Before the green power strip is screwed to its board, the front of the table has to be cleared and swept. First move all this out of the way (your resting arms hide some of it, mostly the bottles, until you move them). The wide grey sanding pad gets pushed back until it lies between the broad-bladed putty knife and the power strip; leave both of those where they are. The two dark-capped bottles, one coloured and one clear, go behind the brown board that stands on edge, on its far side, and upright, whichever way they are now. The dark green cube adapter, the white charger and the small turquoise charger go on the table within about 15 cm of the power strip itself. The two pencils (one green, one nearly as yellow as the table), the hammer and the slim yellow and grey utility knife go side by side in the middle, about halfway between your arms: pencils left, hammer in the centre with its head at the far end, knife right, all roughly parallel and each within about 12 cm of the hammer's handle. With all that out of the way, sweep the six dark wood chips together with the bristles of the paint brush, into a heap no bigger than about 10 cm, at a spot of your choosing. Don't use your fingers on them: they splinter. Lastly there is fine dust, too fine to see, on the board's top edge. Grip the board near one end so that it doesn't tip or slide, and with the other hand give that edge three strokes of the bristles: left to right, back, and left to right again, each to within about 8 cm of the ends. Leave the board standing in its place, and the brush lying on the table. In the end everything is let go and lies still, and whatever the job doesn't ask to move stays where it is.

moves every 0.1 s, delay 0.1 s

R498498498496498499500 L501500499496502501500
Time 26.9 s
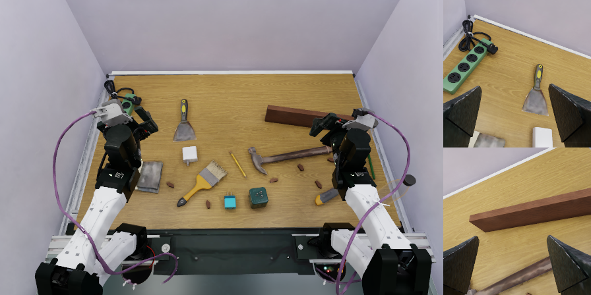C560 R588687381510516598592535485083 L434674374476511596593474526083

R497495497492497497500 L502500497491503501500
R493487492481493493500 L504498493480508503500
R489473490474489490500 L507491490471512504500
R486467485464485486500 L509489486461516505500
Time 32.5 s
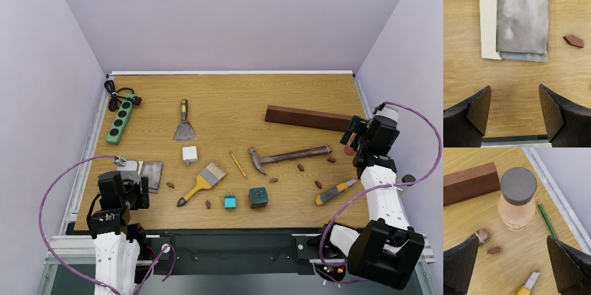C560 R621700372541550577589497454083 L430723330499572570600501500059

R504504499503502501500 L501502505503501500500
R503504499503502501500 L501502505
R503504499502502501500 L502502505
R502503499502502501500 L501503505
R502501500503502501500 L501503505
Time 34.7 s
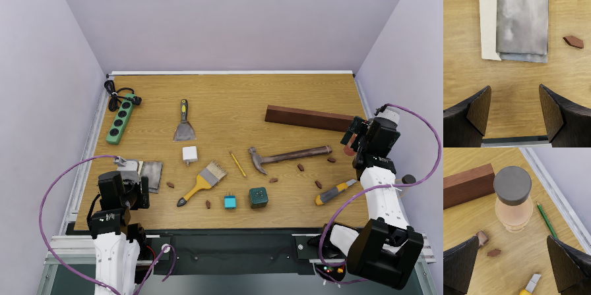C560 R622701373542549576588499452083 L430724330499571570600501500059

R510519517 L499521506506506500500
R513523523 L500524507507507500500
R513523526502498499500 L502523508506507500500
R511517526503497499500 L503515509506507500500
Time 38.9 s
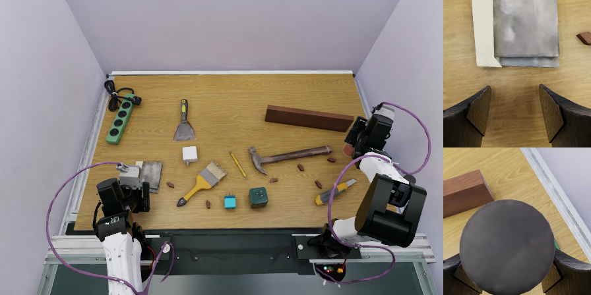C560 R628713383540554574588499453054 L429732333502567574600502495059

R500402506506496498490 L496490542513494501500
R499391508507495497490 L498490544515494500500
R492409521505494498490 L498490543516494500500
R484432532503493499490 L498487543517494500500
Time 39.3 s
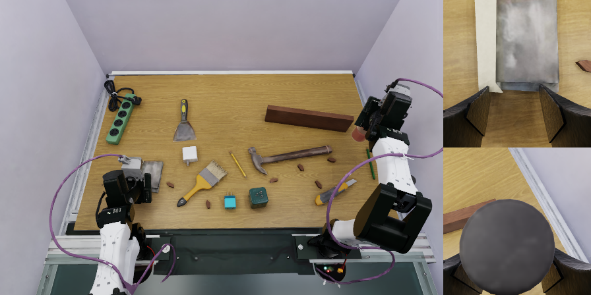C560 R629684389538548579590500456054 L429732342501563577600502497059

R477465552499493500490 L498486542517495500500
R469487568497492501490 L499486541517496500500
R468493577498493500490 L499485541517496500500
R471485578501496499490 L500484541518496500500
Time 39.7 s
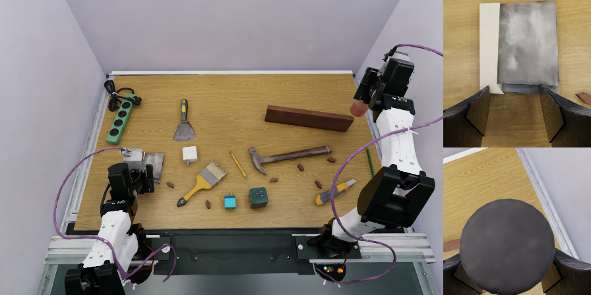C560 R621680409528553580594499467054 L430732352500557582600502499059

R476476578505498499490 L500481544517496500500
R478471577507498498490 L499477547517496500500
R481488564507498499490 L500478550513497500500
R484507550505498499490 L500478553511497500500
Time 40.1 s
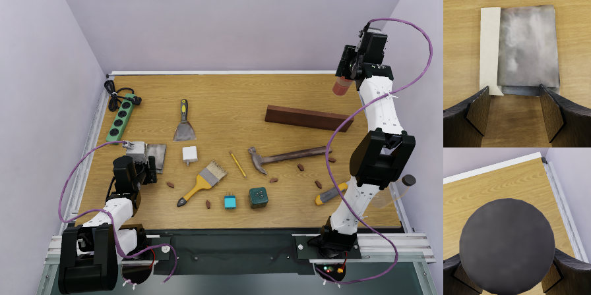C560 R613679436523552582597499474054 L430732362499552585600501500059

R489536527503499500490 L501481554509497500500
R495550517505499499490 L501484553508497499500
R497541511509499499490 L501487551507497499500
R498527510511500499490 L502490550505497499500
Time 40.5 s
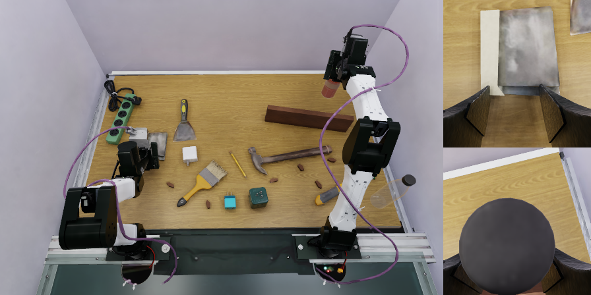C560 R610704439520560577597498476054 L431731376499551586600501501059

R499496515515500498490 L502490549505497500500
R499477519517500498490 L503490549504497500500
R499471517516500498490 L502491548504498500500
R499474513512500498490 L502492547503498499500
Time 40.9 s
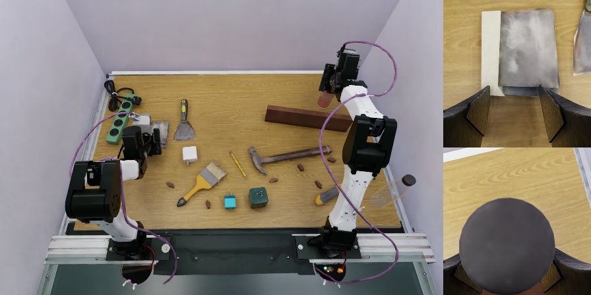C560 R610709441521556580597499476054 L431731393498550586600502502059

R498479508509500499490 L502495546501498499500
R498480507508500499490 L502497544
R498480506508500499490 L503497543
R498480506508500499490 L504497541
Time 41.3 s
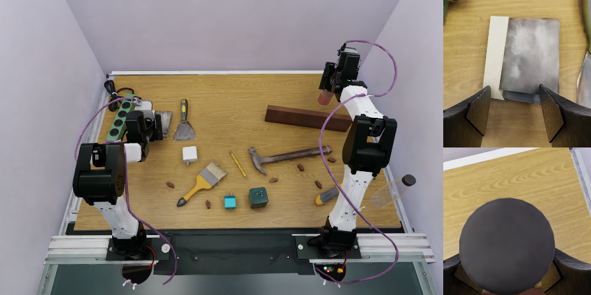C560 R610708441521556581597499476054 L431730407497550587600501502059

R498480506508500499490 L504496535
R498480506508500499490 L504495530501498499500
R498480506508500499490 L504496519
R498481505507500499490 L504497512
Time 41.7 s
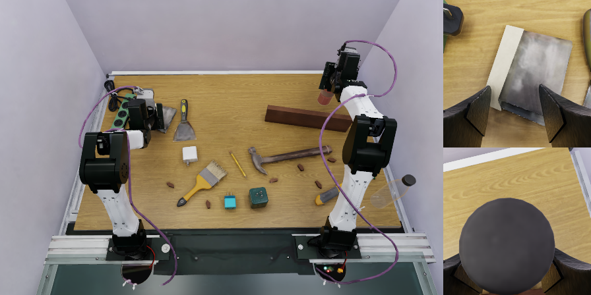C560 R610708442521554581597499476054 L431729415497550587600501503059

R498482504506500499490 L504497507
R498483503505500499490 L504496505
R498484502504500499490 L503483501
R498485501504500500490 L503469497
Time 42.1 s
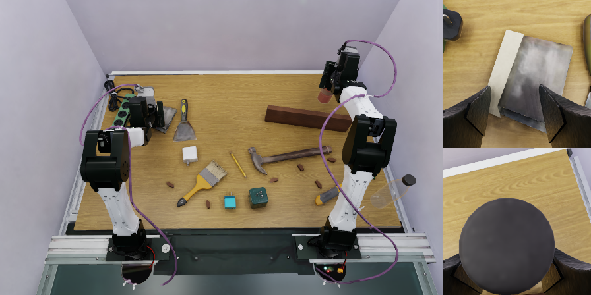C560 R610707443521552583597499476054 L431730416497551586600501503059

R498486500503500500490 L511454486501497499500
R498486500503500500490 L518439477500496499500
R497486500503500500490 L538438469497493498478
R498486500503500500490 L554449462492490496478
